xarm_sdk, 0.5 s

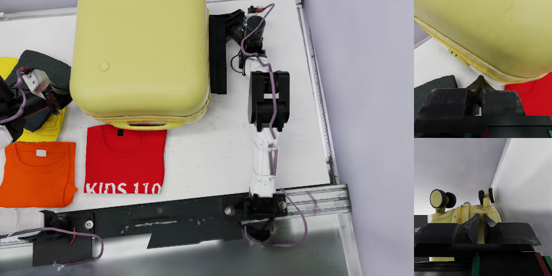R 643 -224 65, 82 56 -13, -16 0 -99, 9. L 405 211 107, 48 -83 -28, -85 -52 9, 0. Camera 66 -159 885, 20 -2 -98, -10 -100 0
right.set_servo_cartesian([642.6, -223.7, 64.7, -97.7, 5.0, -56.2])
right.set_gripper_position(82)
left.set_servo_cartesian([405.2, 211.1, 107.2, 162.3, -73.1, -41.5])
left.set_gripper_position(0)

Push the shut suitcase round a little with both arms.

right.set_servo_cartesian([629.9, -230.3, 94.3, -94.6, 2.8, -59.0])
right.set_gripper_position(75)
left.set_servo_cartesian([409.6, 180.2, 114.7, 177.7, -75.5, -57.3])
